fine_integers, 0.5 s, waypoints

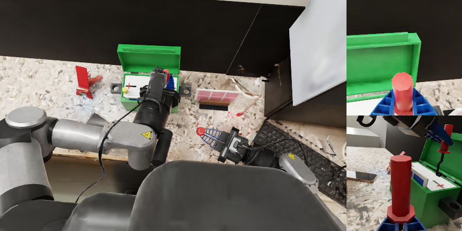R 277 -65 154, 38 92 -7, 92 -37 12, 5. L 433 64 225, 89 -15 -43, -12 -99 9, 19. Camera 125 17 914, 26 2 -97, 8 -100 0
27730,-6472,15443,-15156,-11564,-15291,482,43274,6397,22506,25382,-866,15973,1855

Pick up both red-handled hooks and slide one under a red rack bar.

28258,-6804,16007,-15671,-10519,-14957,0,43692,6374,22030,25797,-1300,16377,0
